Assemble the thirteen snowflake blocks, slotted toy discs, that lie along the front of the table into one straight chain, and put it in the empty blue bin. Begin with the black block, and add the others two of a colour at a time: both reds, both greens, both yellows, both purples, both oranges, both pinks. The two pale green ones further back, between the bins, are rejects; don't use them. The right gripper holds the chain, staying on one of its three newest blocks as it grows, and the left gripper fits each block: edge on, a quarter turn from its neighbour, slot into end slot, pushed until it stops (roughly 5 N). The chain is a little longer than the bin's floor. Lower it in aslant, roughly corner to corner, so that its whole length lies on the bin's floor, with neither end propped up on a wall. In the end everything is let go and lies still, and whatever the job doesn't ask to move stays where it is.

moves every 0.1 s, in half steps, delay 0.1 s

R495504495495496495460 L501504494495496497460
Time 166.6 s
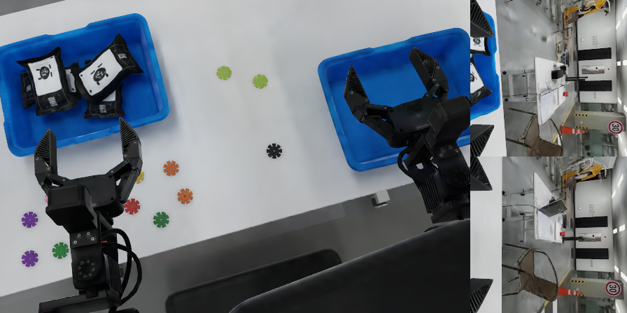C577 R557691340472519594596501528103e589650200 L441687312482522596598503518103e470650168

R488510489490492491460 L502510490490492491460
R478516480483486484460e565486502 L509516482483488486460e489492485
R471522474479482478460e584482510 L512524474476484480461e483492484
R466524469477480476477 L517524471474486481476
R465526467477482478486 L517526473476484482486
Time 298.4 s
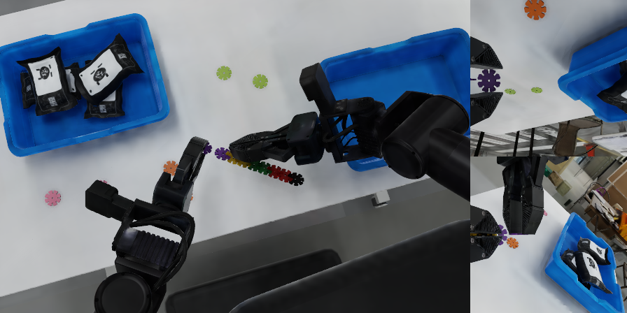C577 R498726305412548497528557578001e605648257 L483729309527558577520418554031e440652186

L506500499
L509498498
L511500497
L514500495
L512500495
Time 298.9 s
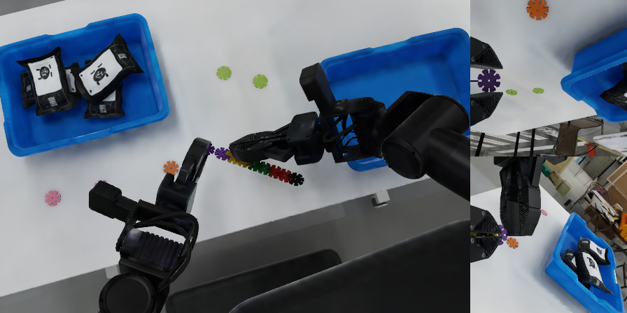C577 R498726305412548497528557578001e605648257 L485729309527557577521418554031e441653186

L510500494
L510498494
L509500496
L511500497
L512502495
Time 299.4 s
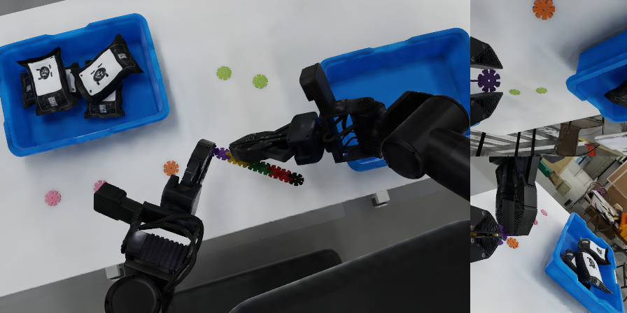C577 R498726306412548497528557578001e605648257 L486729308527557577521418554031e442653186

L516502494
L514502493
L514502495
L512500495
L512500495
L512500495
L512500495
L512500495
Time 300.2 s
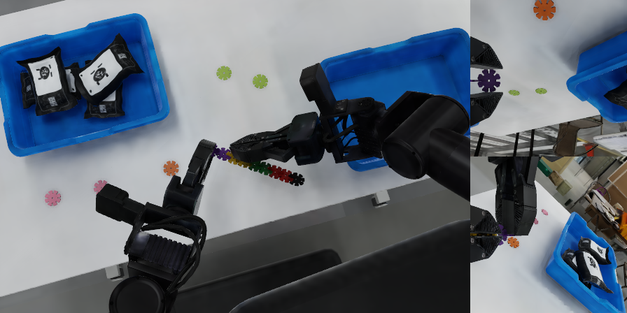C577 R499727305412548497528557578001e605648257 L487729308527557577521418554031e443653186

L507500498
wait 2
R498498501500500502515 L500500500
R498498501500500502515 L496500501
R500486508500500500512 L494500501
R508480516500500498505 L486500505
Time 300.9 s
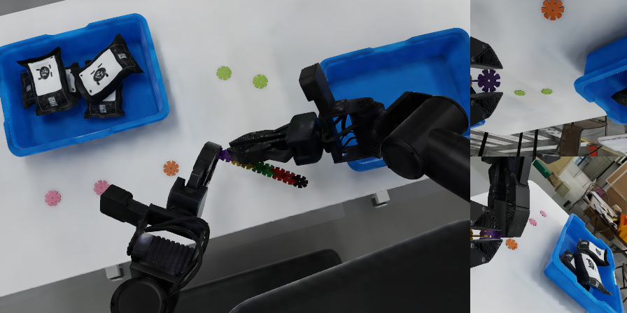C577 R498725306412547496527557577014e607647257 L489729307529557577520418554031e443653186

R514472518515502496500 L482500506490498508490
R518474513527502490500 L478500507479498511490
R517486490532500487500 L475490519479498511490
R515494481534498488500 L474490521477498511490
R511500470532498487500 L481488518477498511490
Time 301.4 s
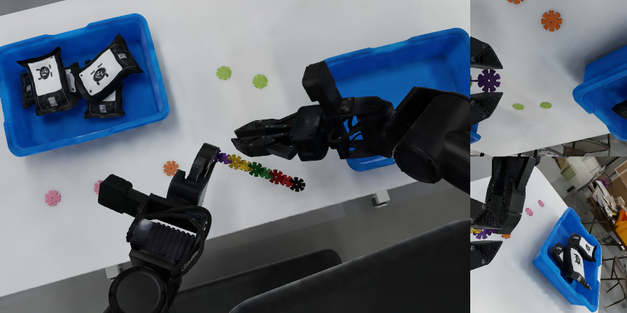C577 R501719308417554511532532589015e614645254 L487731306523575562526434570031e443654190

R507504471532498487500 L491486518477500511490
R505504472534498488500 L498488516477500511490
R506504475532500487500 L502486517477498511490
R506504475532500487500 L504486515477498511490
R506504477532498487500 L504488517477498511490
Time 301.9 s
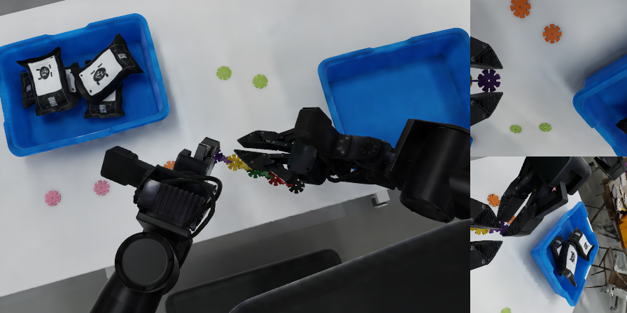C577 R502719304423557528534501594015e618643249 L489730306517588543532453582031e445656199

R499510479525498490500 L503492515481498510490
R496512485520498493500 L505492514486498507490
R492510490518500494500 L504496509486498507490
R494512492514500493500 L500496508488498505490
R496512491512500493500 L498494510490498506490
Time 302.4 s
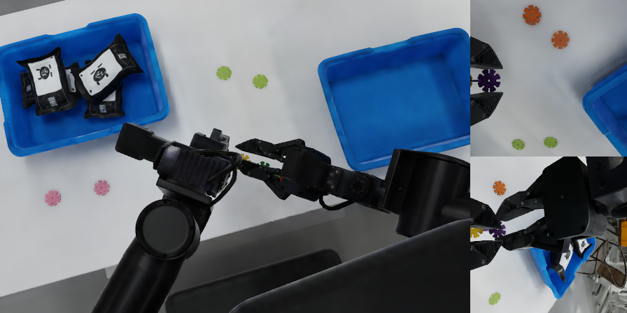C577 R500720302426555539533480592015e618644246 L492730306512595529535469588031e450657208

R498510491514500493500 L494496509488496505490
R498506491509500496500 L493496511493496504490e493496529
R500508492 L491496512e487496519
R503506497 L485500509
R502506499 L484502506
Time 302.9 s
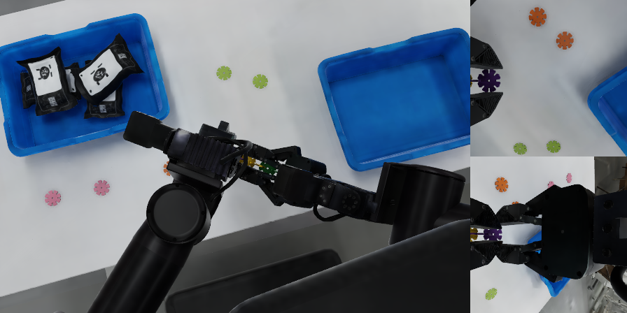C577 R500721301428554542533473591015e617645245 L493729306510597524535474590031e451657213

R504506499 L485500504
R504506499 L489500503
R502506499 L493500502
R502504499
hold
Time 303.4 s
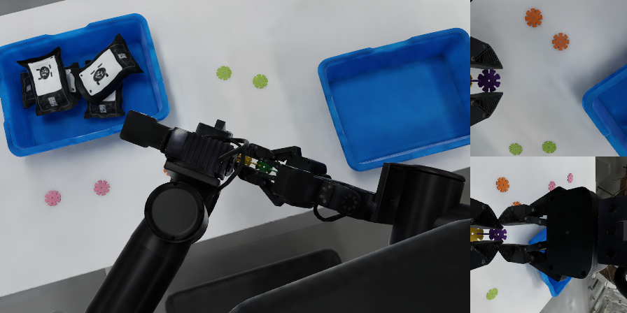C577 R500721301428555542533473591015e616645245 L492729307509597524534475591031e450657213

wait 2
R488506505
R475512510
R474514512
R483514512 Le482496508
R491512510 Le479494509
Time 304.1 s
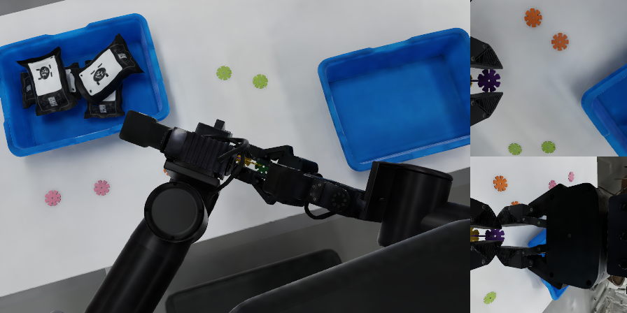C577 R497725303428555542533473591015e613647246 L491730307509597523534475591031e450657214

R494506507 L497498503
R497502503500498500485
R498500501500498500485
R498498501502500500491
hold
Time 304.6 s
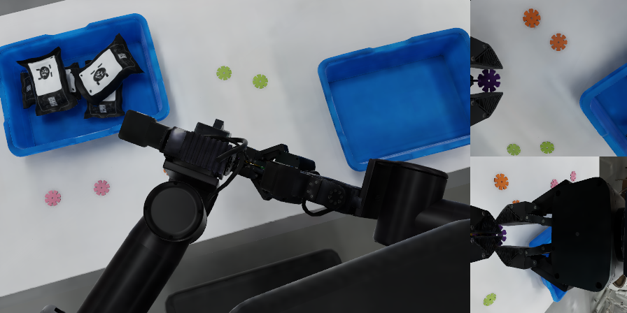C577 R496726304428555542532473591001e612648246 L491730307508597524534475591031e448656215

hold
hold
L502500499500502498514
L502500499500500498514
L500500498500500500511
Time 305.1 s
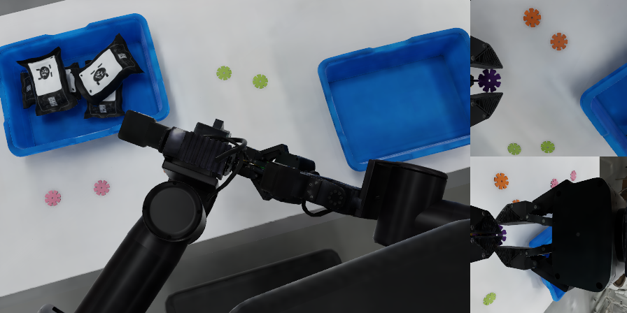C577 R496726303428555542532473591001e612648246 L492729307510597524534474590039e448656215

L498502500500500502505
hold
hold
hold
L484494498498502501500
L468490494495506503500
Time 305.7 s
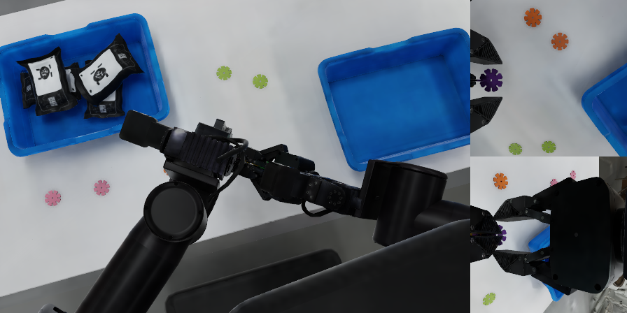C577 R496726303428555542532473591001e612648246 L491729306509597522536476590043e445655215

R500500502493500502499 L448500483492516506500
R501500502486500505500 L438514468487522509500
R504498507491500504500 L447514473489516510500
R506498510488500505499 L455524475490514508500
R504500507480500507500 L461538464488518507500e465484510
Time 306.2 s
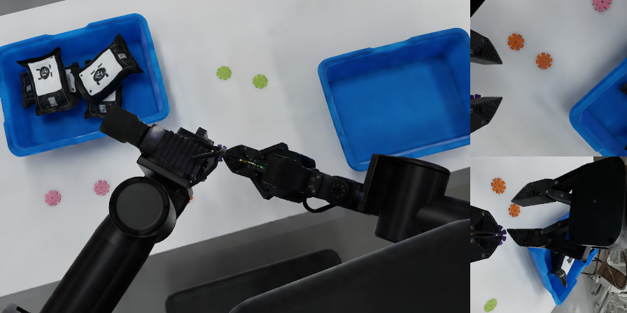C577 R496726302426556536533483593001e612648247 L481732300507599513549485586043e438653216

R505500512480502505500 L456542462487516509500e465484510
R505500514482502506500 L462544468489516510500
R506500510482500506500 L471546474490516508500
R506498510485500504500 L477544476490514508500
R504498509489500503500 L479534485492510506500
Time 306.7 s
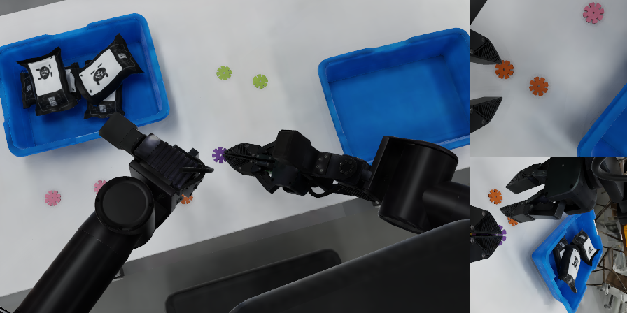C577 R496726303422557526533501594001e612647249 L474744291502600502561498579043e434651218

R506502510486502505500 L488528491497506503500
R504502507484502506500 L495524497
R502498509486500505500 L497520495
R502496509489500503500 L497516495
R502498509491502504500 L499514498
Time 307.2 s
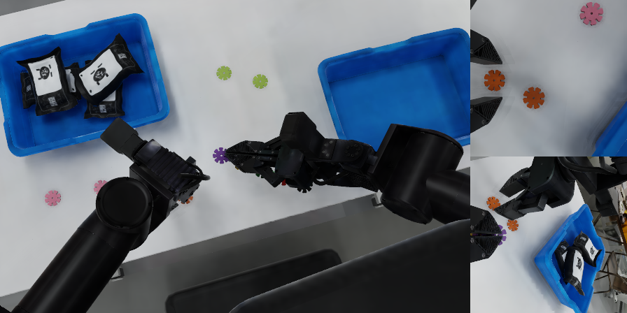C577 R497726304420557519533515593001e611647250 L472750290500600501563499577043e434650219

R502500507 L500510498e498496510
R503500505485500504500 L500504498e495496511
R503498505473500510500 L495500503
R504498515470502511500 L493500502
R507500514469502511500
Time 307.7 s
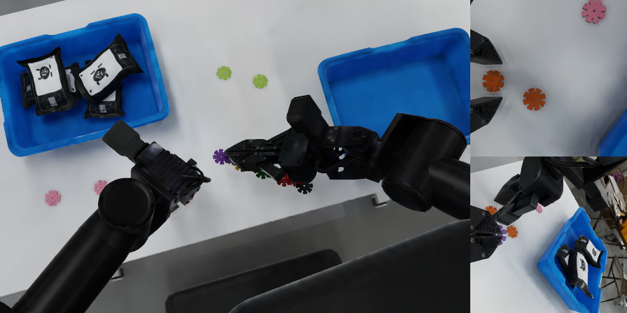C577 R497726303416554510531533589001e610647252 L472751289500600501564499577043e434650220

R505500514469500511500
R505500514471500509500
R503500513477502509500
R503498511482502506500
R502500507489500502500
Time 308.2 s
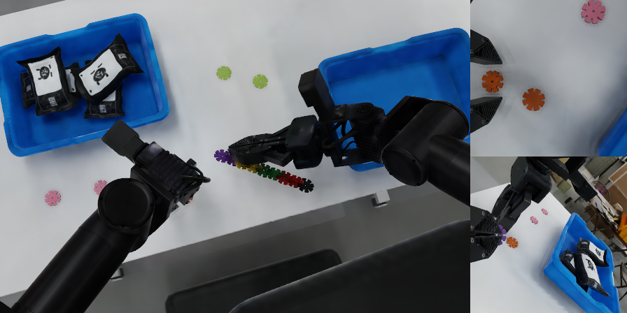C577 R498727304412548497528556578001e606648256 L472751289500600500564500577043e434650220

R500496508
R499496506
Re498504493
Re498504493
hold
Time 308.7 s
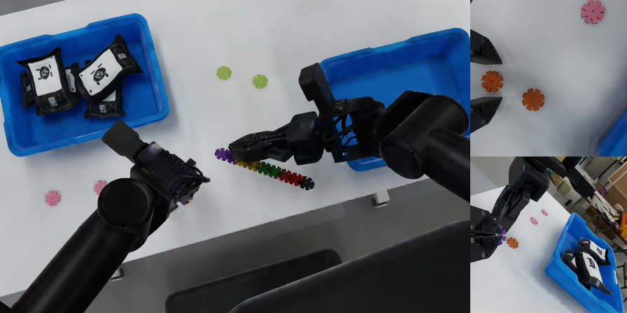C577 R498726306412548497528557578001e605648257 L472751289500600500564500577043e434650220

hold
hold
hold
hold
hold
hold
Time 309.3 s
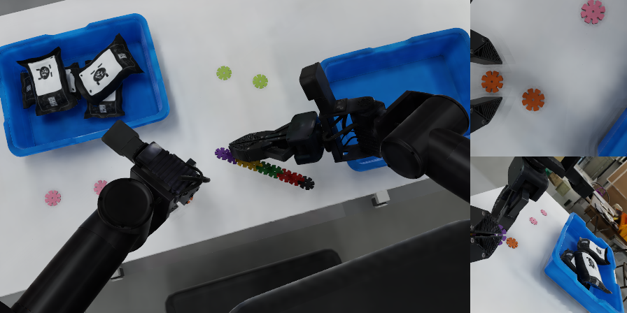C577 R498726306412548497528557578001e605649256 L472751289500600500564500577043e434650220

hold
L501506502498502500500
L503512503
L505512503
L508510502
L504506501
L506502501
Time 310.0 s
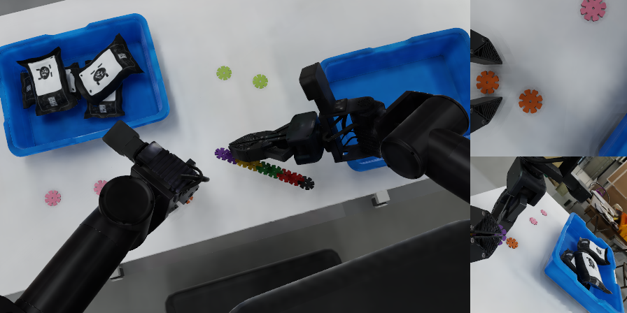C577 R498726306412548497528557578001e605649256 L472754290500600499564500577043e435650222

L506500501500502500472
L506500501500502500472
L504500501500502500479
L504500499500502500486
L504500499500500500486
